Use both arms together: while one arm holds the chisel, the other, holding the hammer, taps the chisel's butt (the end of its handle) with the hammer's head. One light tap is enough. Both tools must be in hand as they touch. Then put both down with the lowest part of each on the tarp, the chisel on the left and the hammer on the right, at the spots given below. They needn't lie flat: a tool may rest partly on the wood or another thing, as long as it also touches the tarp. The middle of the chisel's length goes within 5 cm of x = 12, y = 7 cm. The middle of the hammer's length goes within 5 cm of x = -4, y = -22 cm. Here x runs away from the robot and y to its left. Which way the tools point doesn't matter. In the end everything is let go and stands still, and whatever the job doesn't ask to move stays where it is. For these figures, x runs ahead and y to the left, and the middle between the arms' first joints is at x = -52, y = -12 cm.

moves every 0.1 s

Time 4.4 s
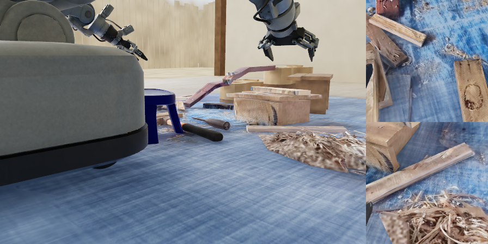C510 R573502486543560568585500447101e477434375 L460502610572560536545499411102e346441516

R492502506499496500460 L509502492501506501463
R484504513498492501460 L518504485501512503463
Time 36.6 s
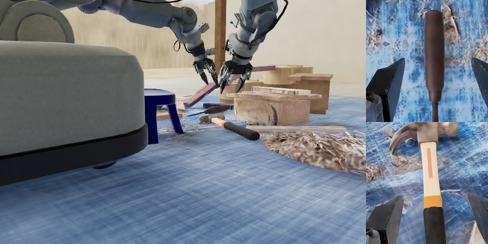C510 R537528540483581556595500530055e536431416 L531527620539585535566500425055e418446564

done
